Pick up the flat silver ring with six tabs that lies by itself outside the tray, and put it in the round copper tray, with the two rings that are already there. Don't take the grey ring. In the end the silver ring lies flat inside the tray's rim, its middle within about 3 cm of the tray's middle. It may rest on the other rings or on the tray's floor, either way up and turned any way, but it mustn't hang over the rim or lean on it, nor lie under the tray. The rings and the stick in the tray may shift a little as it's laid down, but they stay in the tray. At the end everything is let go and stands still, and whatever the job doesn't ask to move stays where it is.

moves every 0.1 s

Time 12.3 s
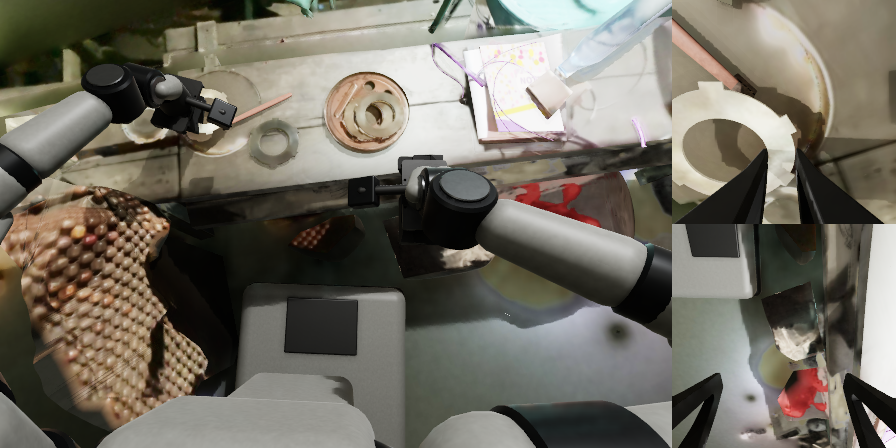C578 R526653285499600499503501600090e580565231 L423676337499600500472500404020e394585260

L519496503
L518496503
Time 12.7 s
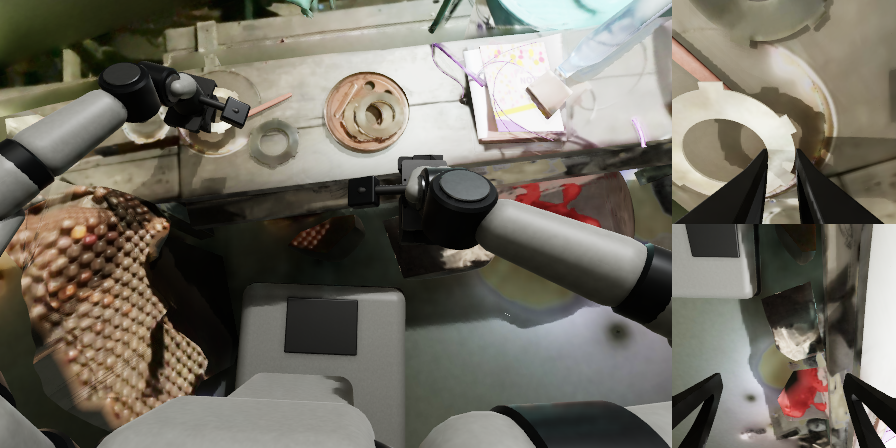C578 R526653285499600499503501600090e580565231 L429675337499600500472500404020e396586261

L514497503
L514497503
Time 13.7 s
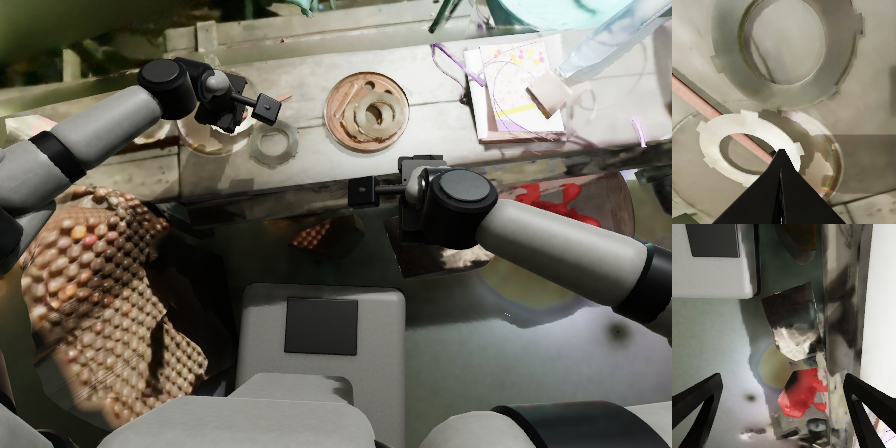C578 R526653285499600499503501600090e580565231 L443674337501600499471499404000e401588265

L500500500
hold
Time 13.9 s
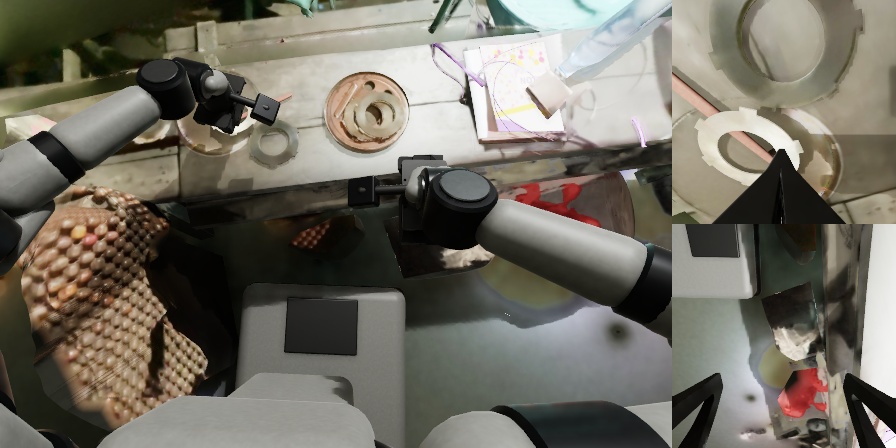C578 R526653285499600499503501600090e580565231 L442674337500600499472499404000e401587265

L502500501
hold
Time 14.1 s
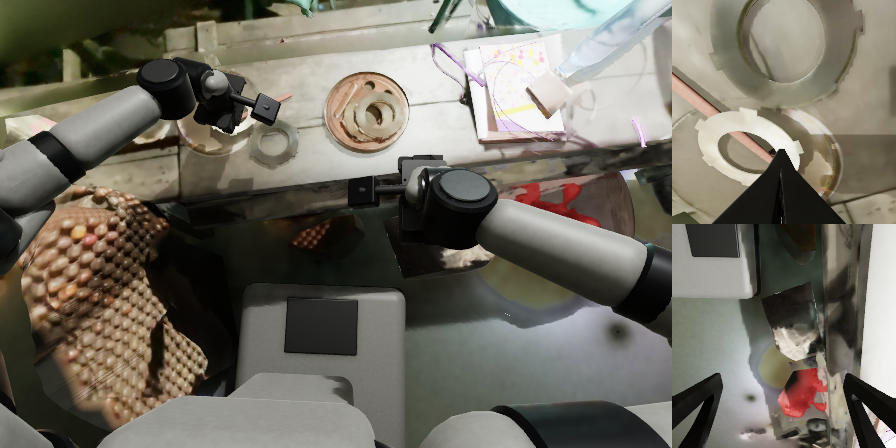C578 R526653285499600499503501600090e580565231 L443674337500600499472499404000e401588265

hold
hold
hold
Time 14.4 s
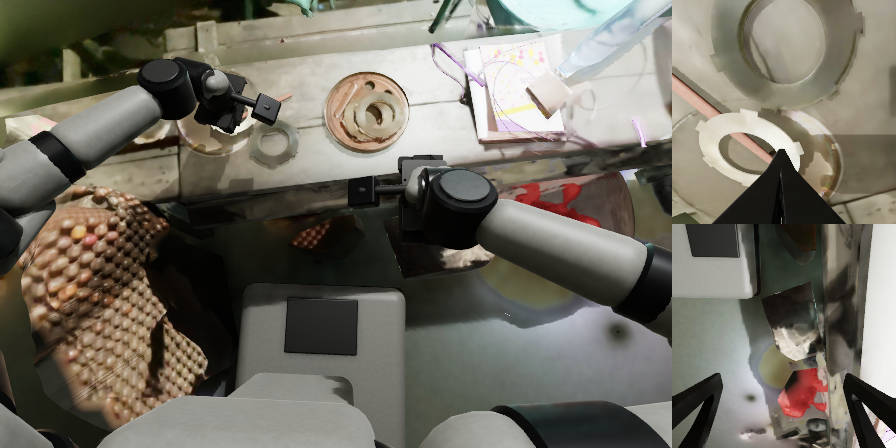C578 R526653285499600499503501600090e580565231 L443674337500600499472499404000e401588265

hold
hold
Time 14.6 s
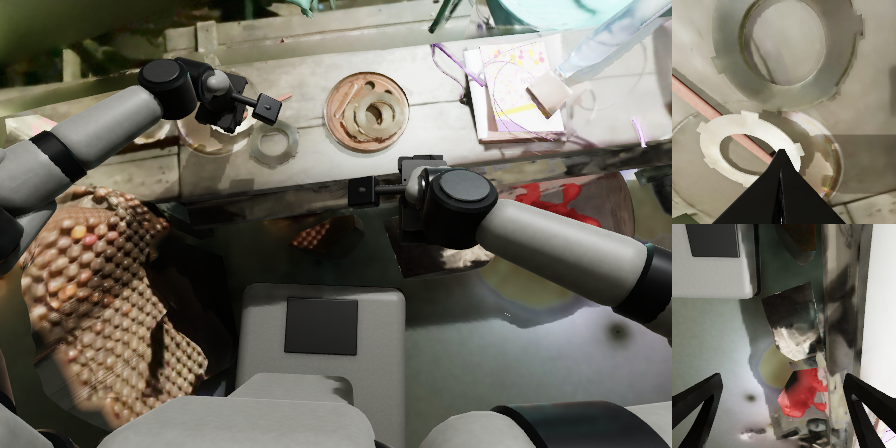C578 R526653285499600499503501600090e580565231 L443674337501600499472499404000e402588265

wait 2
L500500501498493500535
L499500502496486500535
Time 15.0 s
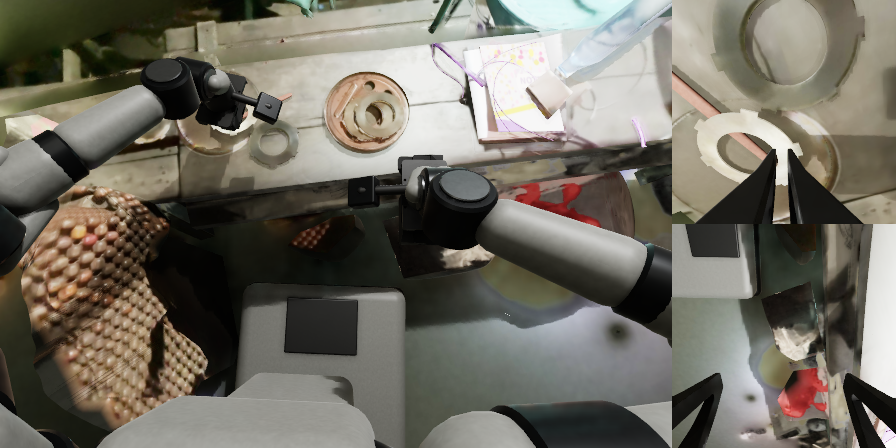C578 R526653285499600499503501600090e580565231 L443674337500600497477497403018e402588266

L502500503495483499526
L502500504495482499507
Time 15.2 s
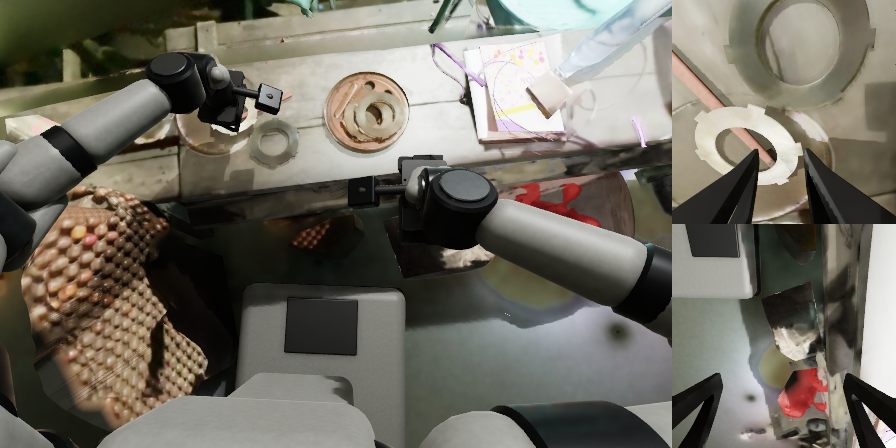C578 R526653285499600499503501600090e580565231 L443674338500600494490494401033e405589267

L502501503495483500500
L503501503495483499500
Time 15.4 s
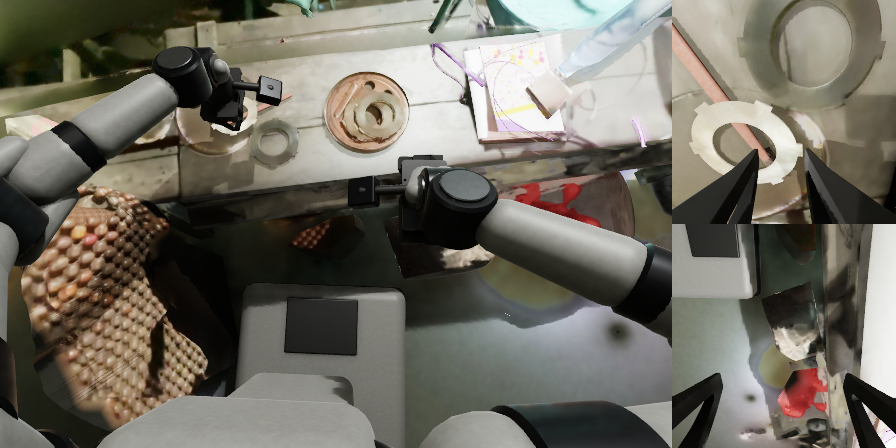C578 R526653285499600499503501600090e580565231 L443674338500600491502491400034e407590268

L503501502495483499500
L502502502495482499500
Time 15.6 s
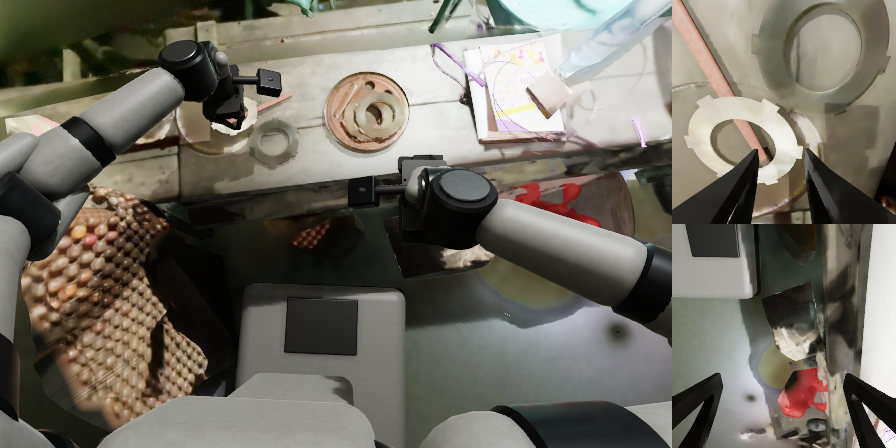C578 R526653285499600499503501600090e580565231 L443674339502599488515488402034e410590270

L503503501494483499500
L503502502494483499500
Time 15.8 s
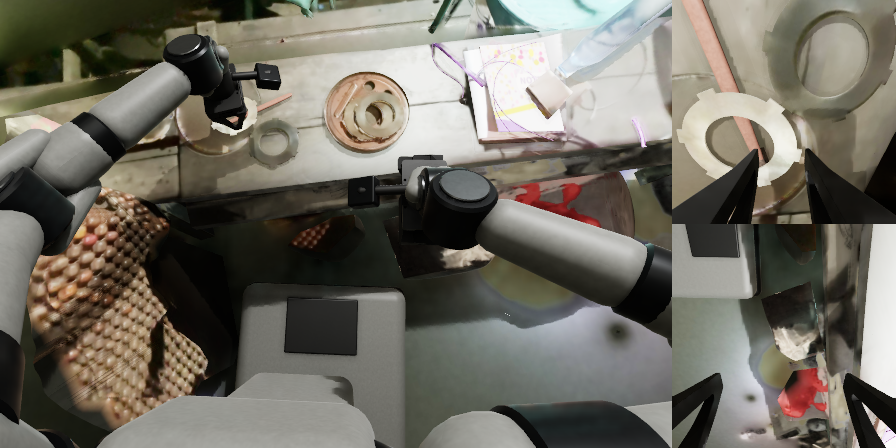C578 R526653285499600499503501600090e580565231 L443675339503599484527483405034e413591271

L504502502495483499500
L504502502495483499500
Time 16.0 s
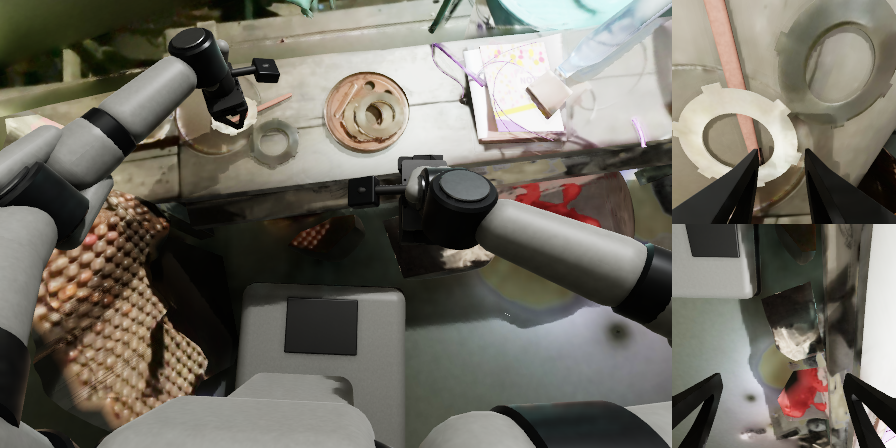C578 R526653285499600499503501600090e580565231 L443676339505598481538480410034e417592273

L504503500497490499500
L502505500499497500500
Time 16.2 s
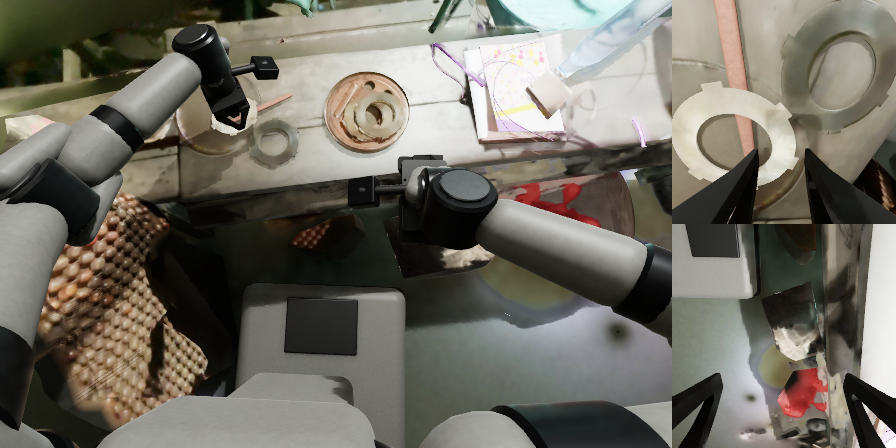C578 R526653285499600499503501600090e580565231 L444676339507598479543478412034e419592273

L500505500
L501505500
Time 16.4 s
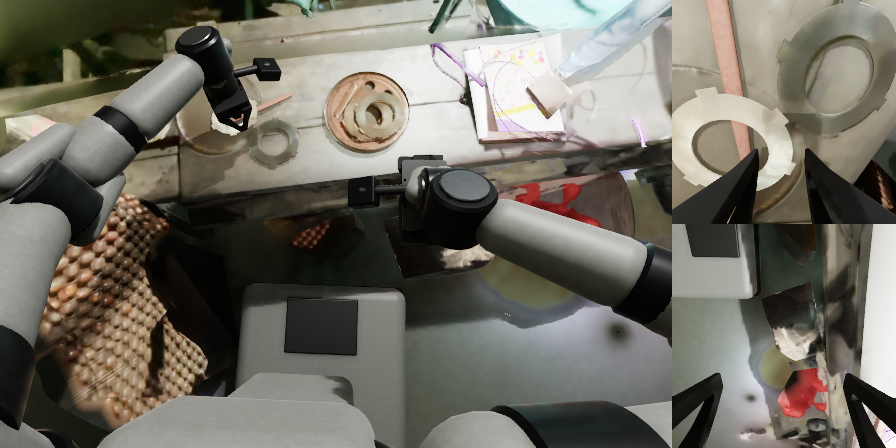C578 R526653285499600499503501600090e580565231 L444677338507597478543478413034e419593273

L499505500
L499505501
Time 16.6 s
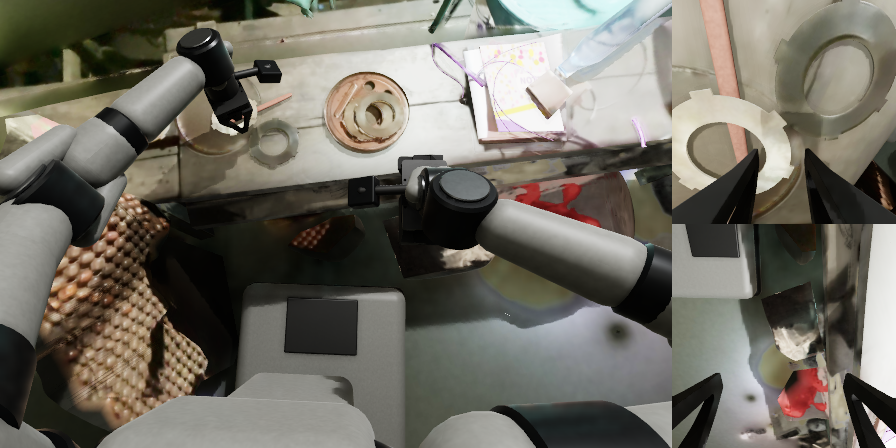C578 R526653285499600499503501600090e580565231 L445678338507597478543477413034e419593273

L499505502
L499505502
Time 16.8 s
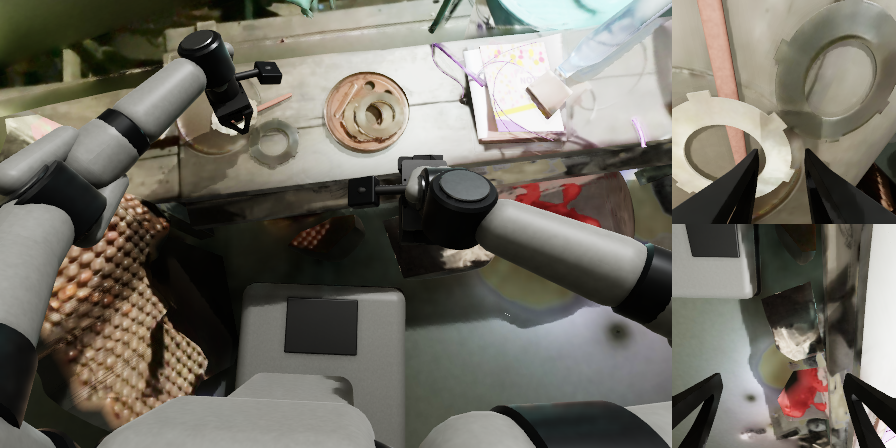C578 R526653285499600499503501600090e580565231 L445679338507597478543477413034e420594273

L499505502
L498503502
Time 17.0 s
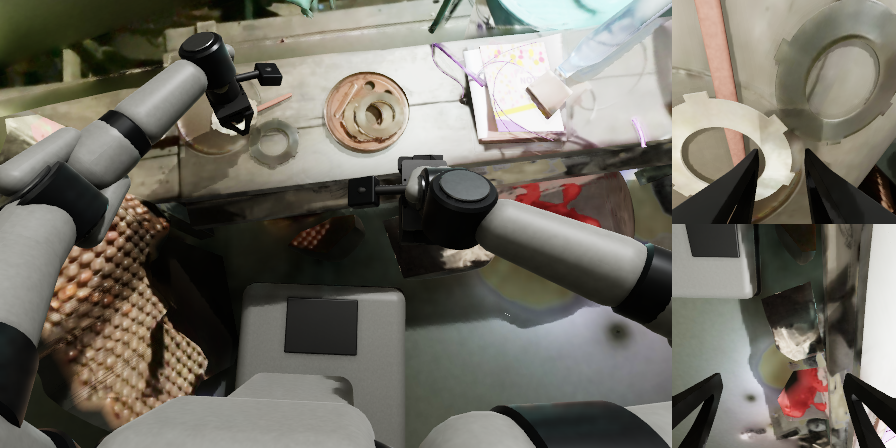C578 R526653285499600499503501600090e580565231 L445680337507597478544477413034e420594273

L499501503
L498500503
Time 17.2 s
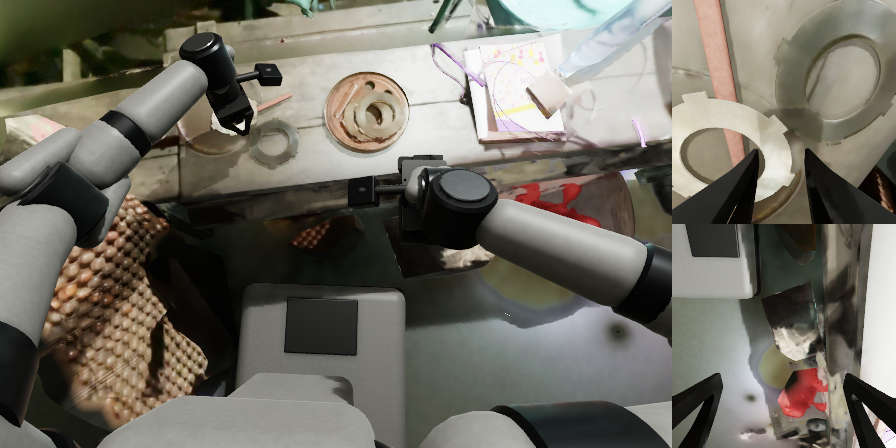C578 R526653285499600499503501600090e580565231 L445680337507597478544477413034e420594273

L498500503
L499500503
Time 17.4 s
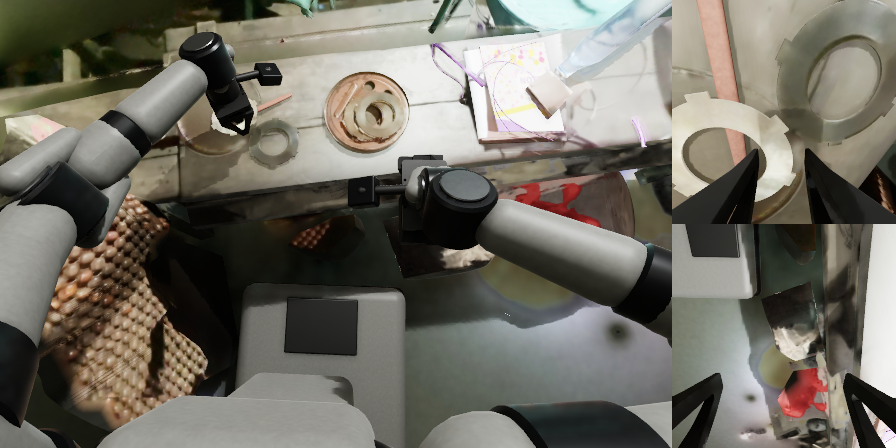C578 R526653285499600499503501600090e580565231 L445680338507597478544478413034e420594273

L499500502
hold
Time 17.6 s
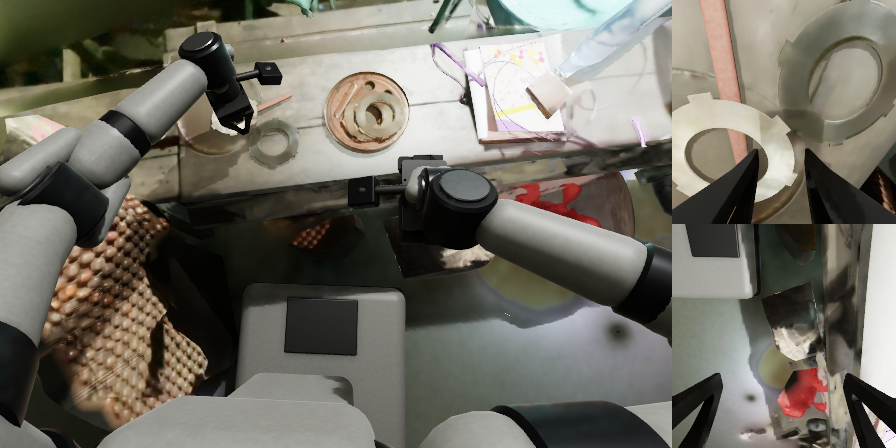C578 R526653285499600499503501600090e580565231 L445680338507597479544478413034e420594273

hold
hold
L499502499
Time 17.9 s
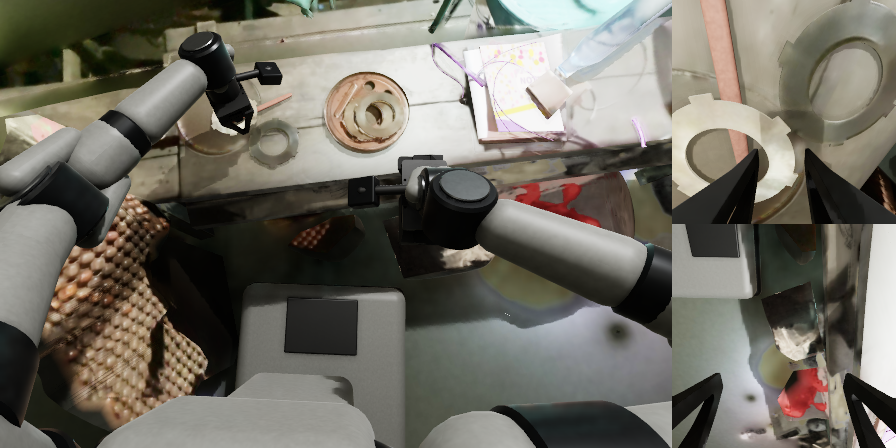C578 R526653285499600499503501600090e580565231 L445680338507598479544478413034e420594273

L497503498
L496503498
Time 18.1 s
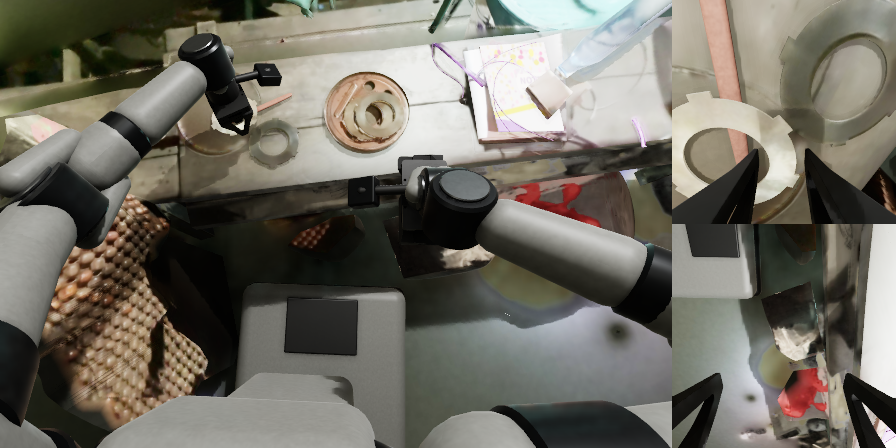C578 R526653285499600499503501600090e580565231 L444680338507598479544478413034e420595273

L497502498
hold
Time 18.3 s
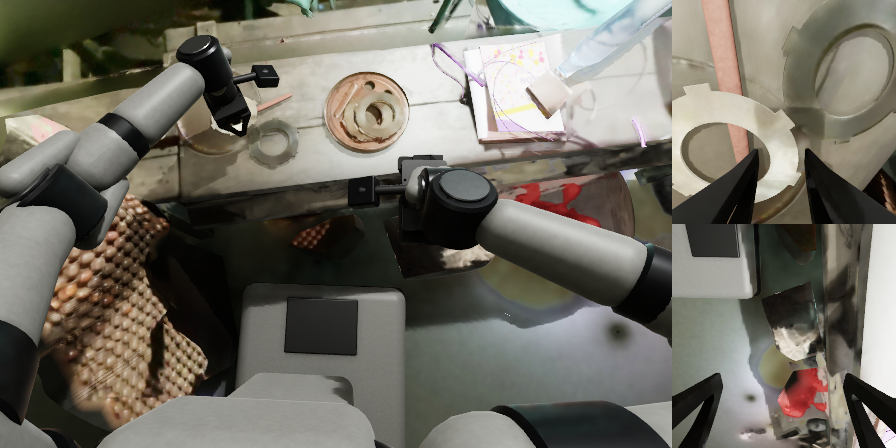C578 R526653285499600499503501600090e580565231 L443681338506598479544478413034e419595273

hold
hold
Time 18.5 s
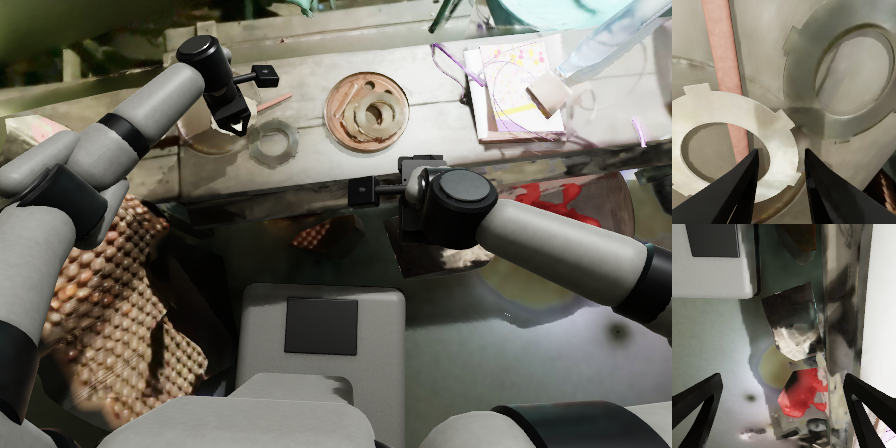C578 R526653285499600499503501600090e580565231 L443681338506598479544478413034e419595273

L501500500500500499466
L501499500500500499466
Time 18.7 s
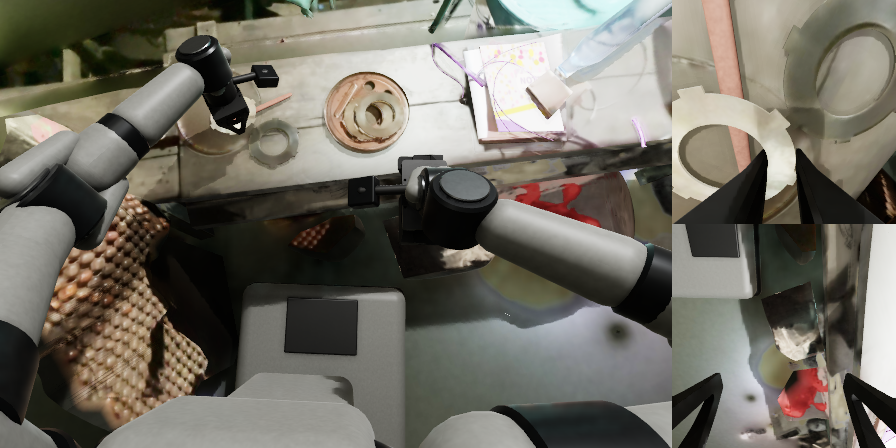C578 R526653285499600499503501600090e580565231 L443681338506598479544478413020e419595273

L501499500500500499480
L501499500500500500481
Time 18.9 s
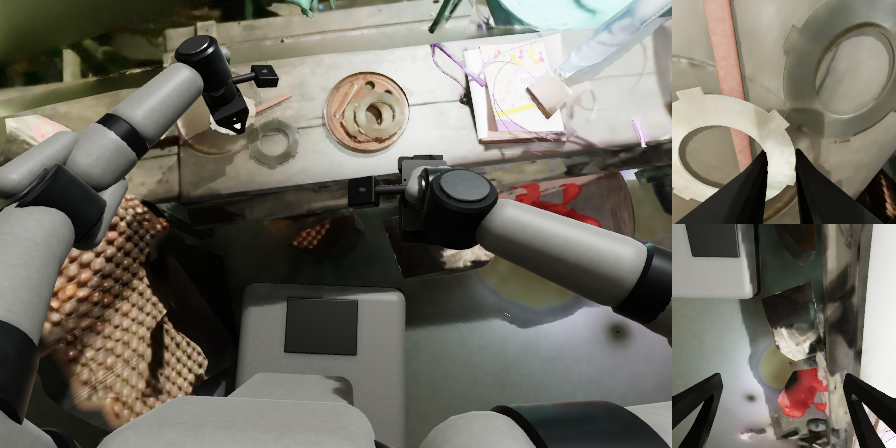C578 R526653285499600499503501600090e580565231 L443681338507598479544478413020e419595273

L501500500500500500481
L501494500
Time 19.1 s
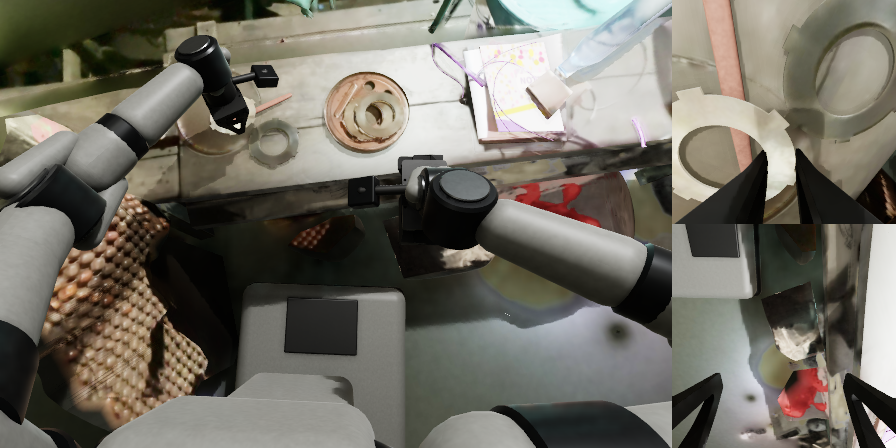C578 R526653285499600499503501600090e580565231 L443681338507598479544478413020e419595273

L501488500
L500486500506500503490
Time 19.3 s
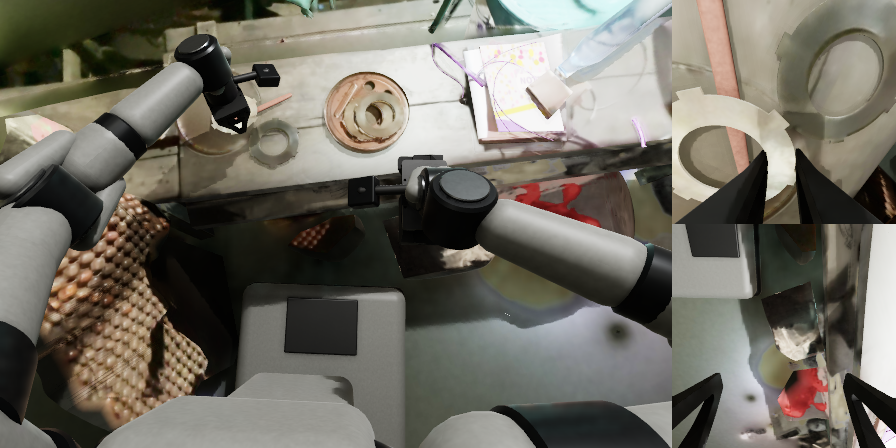C578 R526653285499600499503501600090e580565231 L444679337507598480543479412020e417594272

L497486501512499505490
L496489501515499506490
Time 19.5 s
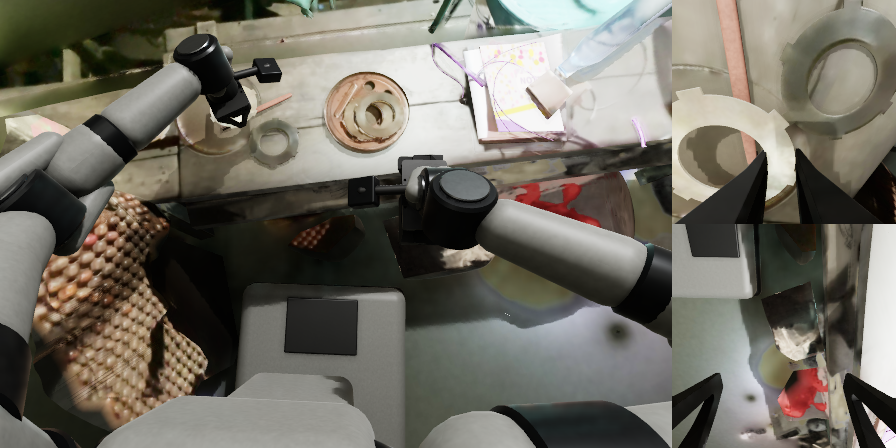C578 R526653285499600499503501600090e580565231 L445674339504600492543491410020e413594270

L493492498514499507490
L495500494506499505490
